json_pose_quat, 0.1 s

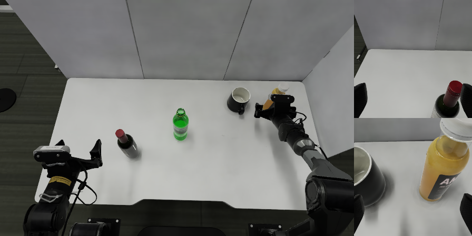R 491 -334 137, 77 -2 -63, -2 -100 0, 100. L 238 318 334, 89 6 -46, 6 -100 -2, 100. Camera 56 21 942, 42 3 -91, 4 -100 -1
{"right": {"position": [0.491, -0.334, 0.137], "rotation": [0.006, 0.904, -0.010, 0.428], "gripper": 0.100}, "left": {"position": [0.238, 0.318, 0.334], "rotation": [0.023, -0.853, -0.022, -0.520], "gripper": 0.100}}

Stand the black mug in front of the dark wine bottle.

{"right": {"position": [0.501, -0.282, 0.152], "rotation": [-0.012, 0.948, 0.052, 0.312], "gripper": 0.101}, "left": {"gripper": 0.101}}
